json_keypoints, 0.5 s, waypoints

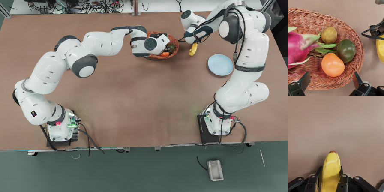R 600 -481 31, 4 -45 -89, -28 -86 42, 34. L 467 -189 116, 47 -33 -82, -19 -94 28, 85. Camera -301 -8 1137, 37 -2 -93, -4 -100 1
{"right": {"points": [594.7, -426.5, 137.6, 607.4, -457.9, 19.3, 592.2, -504.1, 42.2]}, "left": {"points": [410.8, -149.5, 214.4, 457.7, -238.9, 130.8, 477.2, -139.6, 101.8]}}

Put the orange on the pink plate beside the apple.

{"right": {"points": [592.7, -422.5, 145.6, 608.4, -445.8, 23.4, 587.5, -508.0, 54.1]}, "left": {"points": [441.8, -163.7, 172.2, 482.5, -254.5, 87.0, 501.2, -155.9, 55.7]}}
